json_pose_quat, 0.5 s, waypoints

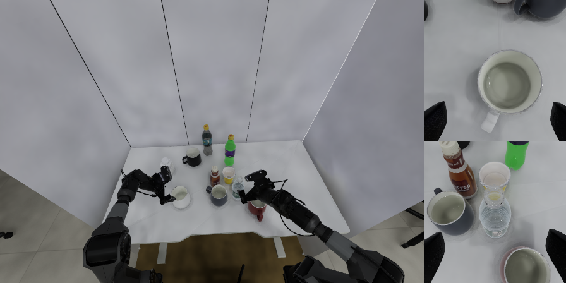R 291 -134 206, 65 28 -71, 39 -92 -1, 99. L 340 237 132, 23 -43 -87, -91 -41 -3, 99. Camera -77 25 891, 69 -1 -72, -4 -100 -3
{"right": {"position": [0.291, -0.134, 0.206], "rotation": [0.082, -0.907, -0.179, -0.373], "gripper": 0.099}, "left": {"position": [0.340, 0.237, 0.132], "rotation": [0.122, 0.810, -0.529, 0.219], "gripper": 0.099}}

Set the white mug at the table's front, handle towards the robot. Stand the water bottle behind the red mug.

{"right": {"position": [0.293, -0.135, 0.202], "rotation": [0.074, -0.907, -0.182, -0.372], "gripper": 0.100}, "left": {"position": [0.332, 0.233, 0.128], "rotation": [0.142, 0.809, -0.530, 0.210], "gripper": 0.100}}
